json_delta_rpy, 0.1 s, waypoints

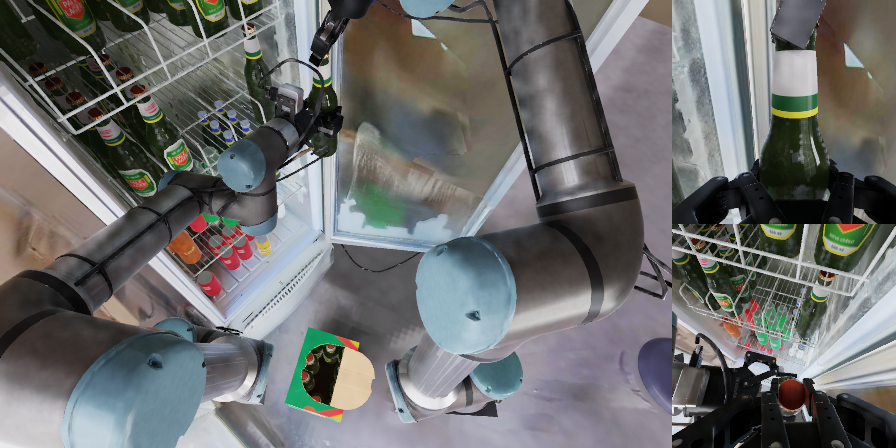R 490 50 1282, 14 40 -91, 94 -34 0, 29. L 497 43 1151, 87 -39 -31, -41 -91 0, 67. Camera -128 -7 1695, 51 1 -86, 5 -100 2

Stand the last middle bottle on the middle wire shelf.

{"right": {"position": {"x": -0.9, "y": 0.8, "z": 1.1}, "rotation": {"roll": 0.1, "pitch": -0.1, "yaw": 0.6}, "grip": 0.00}, "left": {"position": {"x": -0.3, "y": -0.3, "z": 0.5}, "rotation": {"roll": 0.3, "pitch": 0.0, "yaw": -0.3}, "grip": 0.30}}
